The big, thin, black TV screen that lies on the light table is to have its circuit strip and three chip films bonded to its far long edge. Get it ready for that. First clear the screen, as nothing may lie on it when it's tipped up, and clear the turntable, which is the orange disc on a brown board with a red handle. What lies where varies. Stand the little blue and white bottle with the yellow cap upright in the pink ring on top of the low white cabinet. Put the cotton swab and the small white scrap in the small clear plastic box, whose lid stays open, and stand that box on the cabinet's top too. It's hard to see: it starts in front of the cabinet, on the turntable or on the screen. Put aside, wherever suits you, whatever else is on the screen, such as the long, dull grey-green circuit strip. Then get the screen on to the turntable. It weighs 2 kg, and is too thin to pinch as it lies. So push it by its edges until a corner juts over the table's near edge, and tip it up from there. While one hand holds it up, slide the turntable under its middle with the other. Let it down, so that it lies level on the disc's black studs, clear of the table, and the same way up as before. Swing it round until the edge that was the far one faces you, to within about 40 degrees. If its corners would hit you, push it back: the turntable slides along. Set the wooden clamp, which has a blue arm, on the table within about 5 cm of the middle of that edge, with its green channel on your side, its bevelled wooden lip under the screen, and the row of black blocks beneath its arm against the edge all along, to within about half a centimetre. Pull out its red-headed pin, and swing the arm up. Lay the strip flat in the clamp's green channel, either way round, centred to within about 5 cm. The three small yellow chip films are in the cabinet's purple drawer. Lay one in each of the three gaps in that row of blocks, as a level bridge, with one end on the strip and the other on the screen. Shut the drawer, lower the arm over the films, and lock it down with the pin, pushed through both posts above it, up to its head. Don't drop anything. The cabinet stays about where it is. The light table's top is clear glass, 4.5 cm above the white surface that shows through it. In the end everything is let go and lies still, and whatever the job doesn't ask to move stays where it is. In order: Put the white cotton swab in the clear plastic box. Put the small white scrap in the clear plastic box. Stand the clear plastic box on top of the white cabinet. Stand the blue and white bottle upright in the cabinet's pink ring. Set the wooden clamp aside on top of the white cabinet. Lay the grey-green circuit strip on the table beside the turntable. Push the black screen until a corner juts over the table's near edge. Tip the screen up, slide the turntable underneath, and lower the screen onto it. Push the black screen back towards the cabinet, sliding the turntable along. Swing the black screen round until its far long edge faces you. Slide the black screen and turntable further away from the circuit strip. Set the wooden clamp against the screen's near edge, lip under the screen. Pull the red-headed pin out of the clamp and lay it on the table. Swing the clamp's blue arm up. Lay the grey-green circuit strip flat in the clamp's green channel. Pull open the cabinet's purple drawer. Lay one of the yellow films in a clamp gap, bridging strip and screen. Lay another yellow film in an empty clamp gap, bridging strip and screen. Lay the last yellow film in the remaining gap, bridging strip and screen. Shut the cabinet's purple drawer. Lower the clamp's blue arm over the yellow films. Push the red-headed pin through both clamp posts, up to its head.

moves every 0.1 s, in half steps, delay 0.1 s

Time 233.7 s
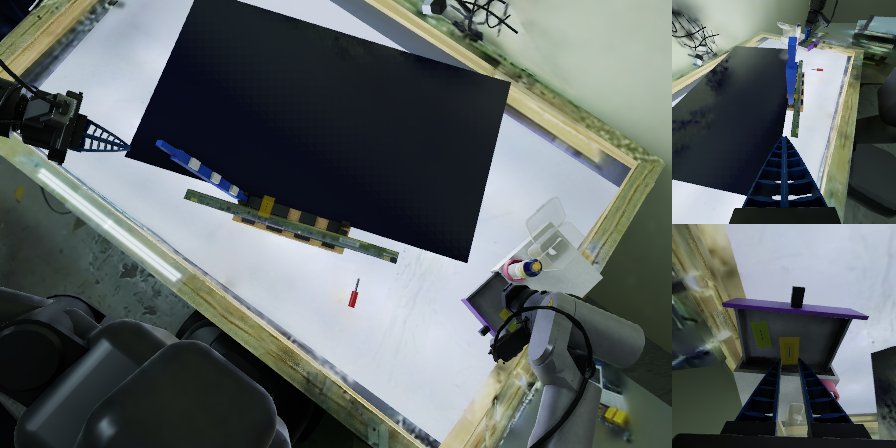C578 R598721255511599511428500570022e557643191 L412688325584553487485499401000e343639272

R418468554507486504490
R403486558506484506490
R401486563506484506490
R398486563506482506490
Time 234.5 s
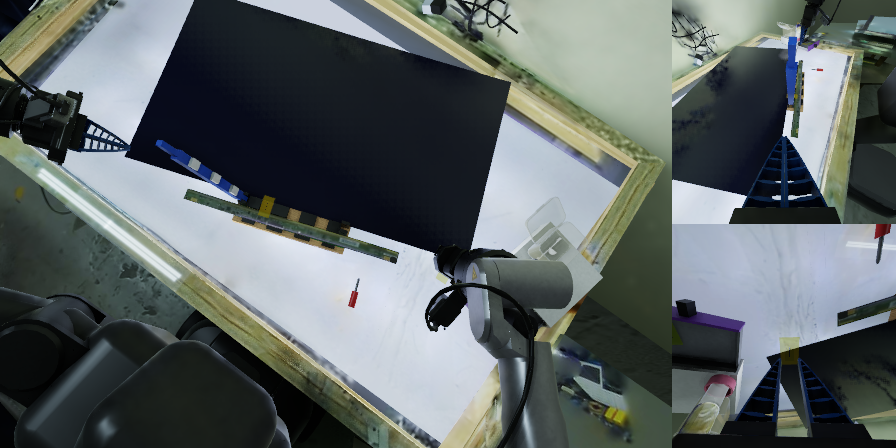C578 R561714276499598518416490554022e554637198 L412688325584553487485499401000e343639272

R398488560506484506490
R398488563506484506490
R400488561506484506490
R400488561506484506490
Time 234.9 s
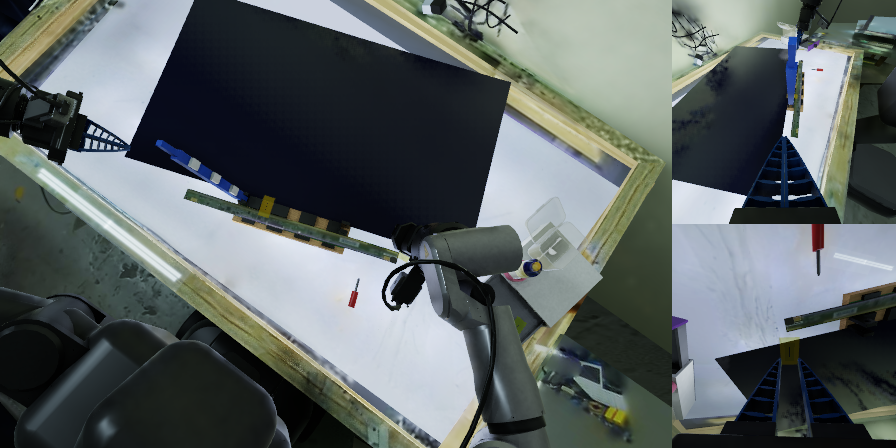C578 R541713287493598520412485544022e549635208 L412688325584553487485499401000e343639272

R400486561506484506490
R396490557506486506490
R396494551504490504490
R394502542503492503490
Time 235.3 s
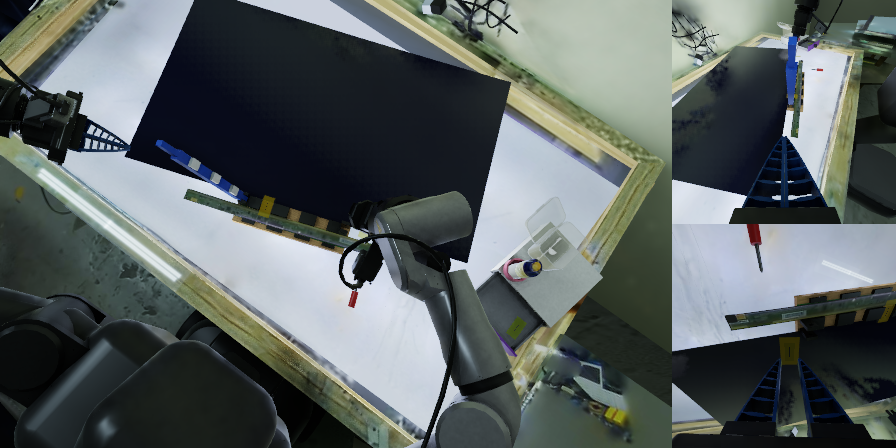C578 R520713298487597521409480535022e543636218 L412688325584553487485499401000e343639272

R391506536504494501490
R391510530
R387514526
R403520522
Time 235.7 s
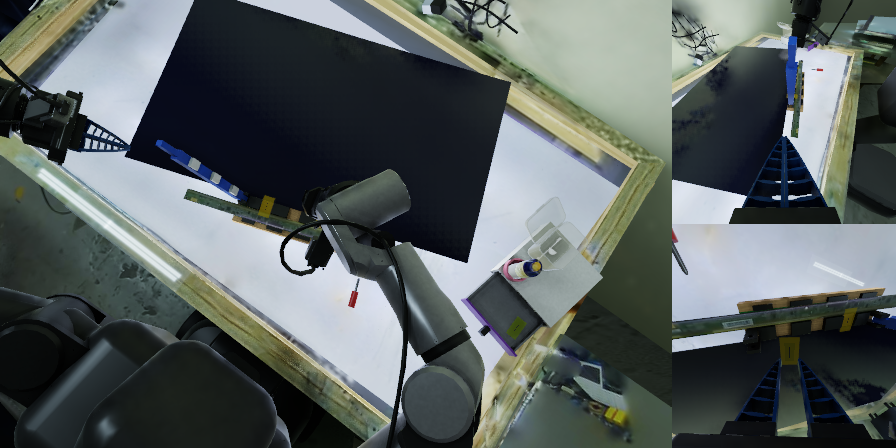C578 R498715305485596522408478533022e534636228 L412688325584553487485499401000e343639272

R417526519
R456532513e479526524
R484538507e496532513
R499524501
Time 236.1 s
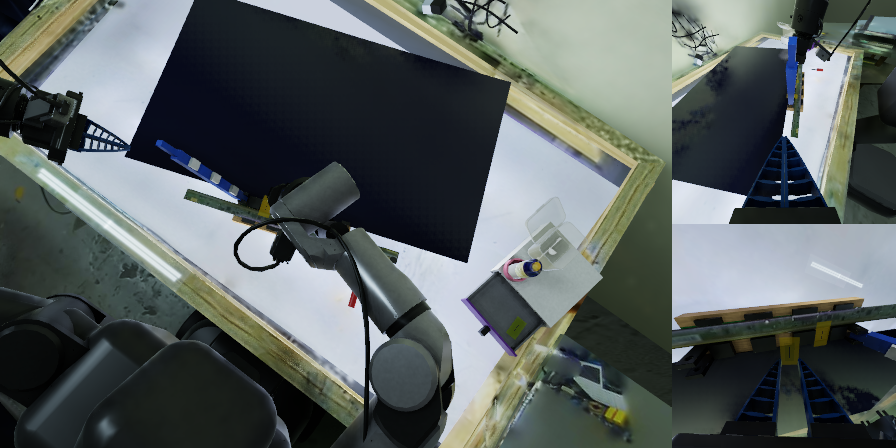C578 R485721308486596523408479532022e527639235 L412688325584553487485499401000e343639272

R496506501
R499498504
R500498503
R500498503
R500498503
R500498503
R500496503
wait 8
R500506503
R500510503
R500512500
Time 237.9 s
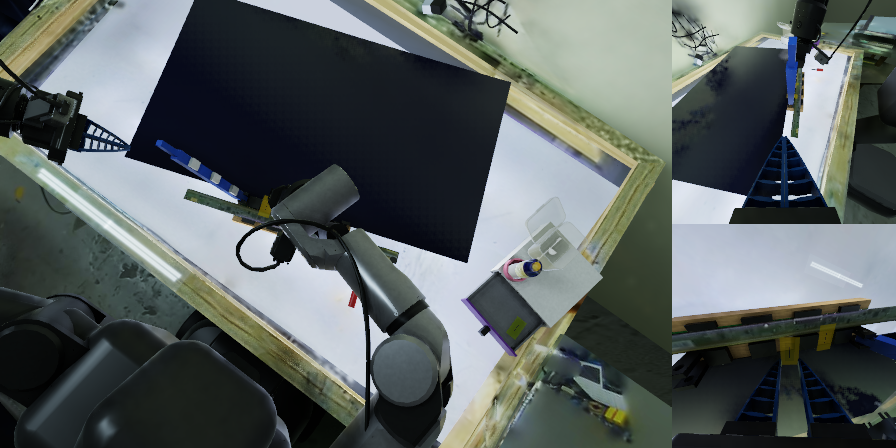C578 R485723308486596523408479532022e527641235 L412688325584553487485499401000e343639272

R501512499
R500514500
R499514499
R503510497
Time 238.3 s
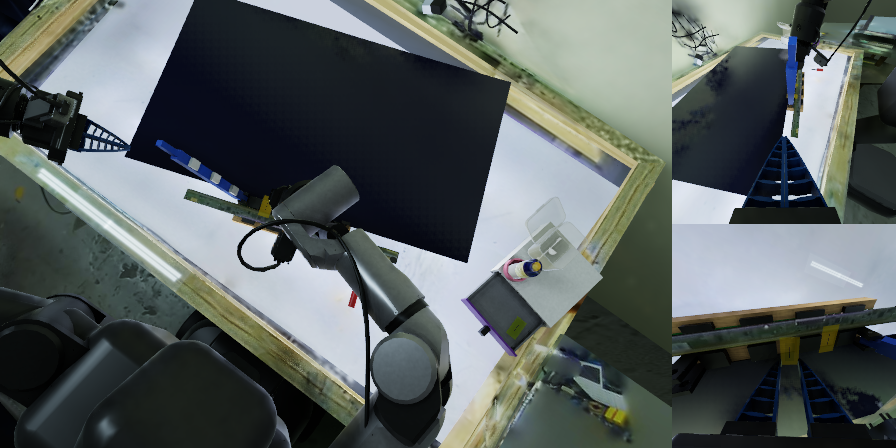C578 R485725308486596523408479532022e527642235 L412688325584553487485499401000e343639272

R506508497
R506506497500500500514
R504504499500500500507
R501504499
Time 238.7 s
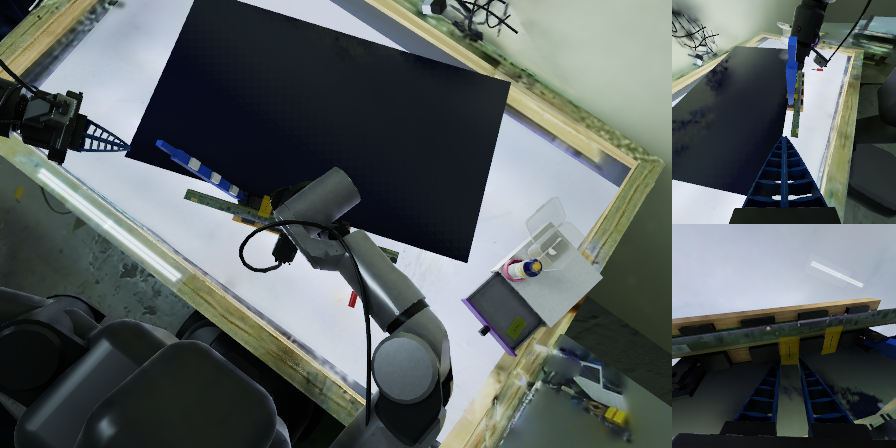C578 R486726308485596523408478532027e528642235 L412688325584553487485499401000e343639272

hold
hold
hold
hold
hold
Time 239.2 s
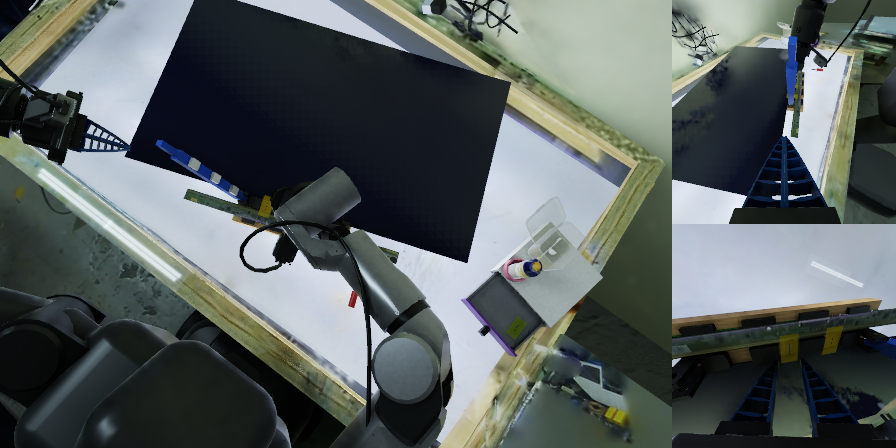C578 R486726308485596523408478532029e528642235 L412688325584553487485499401000e343639272

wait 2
R501482501
R500464503
R506434506
R510418504
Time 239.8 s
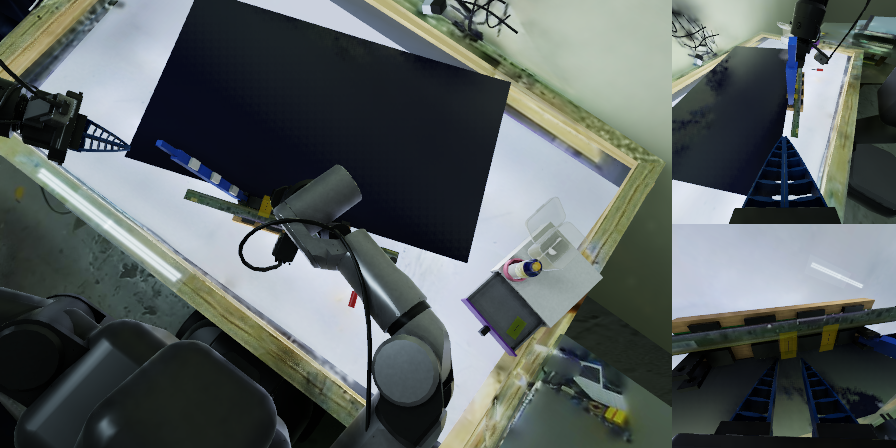C578 R486722307486596522408479532029e528640234 L412688325584553487485499401000e343639272

R547440484500504497500
R579472463499508496500
R602492449497510494500
R603498444499510496500e565502437
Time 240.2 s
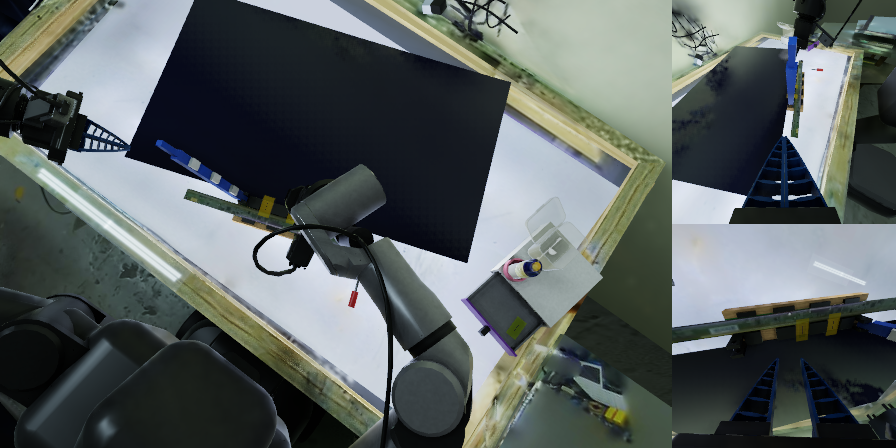C578 R497713303488597522408481535029e534635228 L412688325584553487485499401000e343639272

R604500443499510496500e562506435
R602500443497510497500
R602500446496508496500
R603504444496510496500
